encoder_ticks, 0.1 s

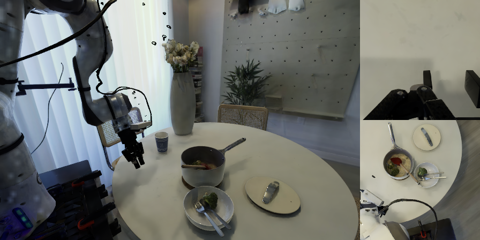R joints 5 21 15 -146 -66 142 -53, 386 73 95, 12 -47 -87, -75 -62 23, 36. Camera 158 -586 559, 53 77 -35, 82 -58 -2
2100,2281,2222,389,1293,3661,1449,36

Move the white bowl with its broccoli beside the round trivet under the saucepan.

2000,2203,2195,303,1360,3758,1326,36
